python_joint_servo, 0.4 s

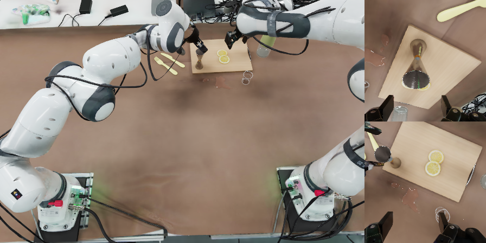R joints 41 8 -16 -112 2 130 0, 568 -257 252, 13 7 -99, 41 -91 -1, 70. L joints -45 57 6 -57 -26 145 -146, 655 -110 166, 27 -46 -85, 87 49 1, 71. Camera -183 8 1036, 44 0 -90, -4 -100 -1
right.servo_j([0.708, 0.140, -0.282, -1.957, 0.036, 2.263, 0.005])
right.gripper.move(0.070)
left.servo_j([-0.791, 0.998, 0.099, -0.996, -0.457, 2.537, -2.551])
left.gripper.move(0.071)

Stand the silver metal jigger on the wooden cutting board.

left.servo_j([-0.819, 0.683, 0.110, -1.377, -0.464, 2.563, -2.523])
